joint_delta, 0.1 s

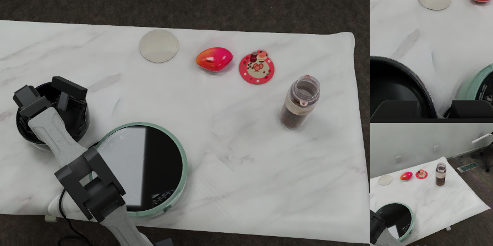R joints 21 119 96 -56 38 61, 419 76 83, 36 -53 -77, -73 -68 12, 9. Camera -141 -40 1257, 38 -12 -92, -31 -95 0

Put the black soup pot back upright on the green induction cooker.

R500477517520501501491
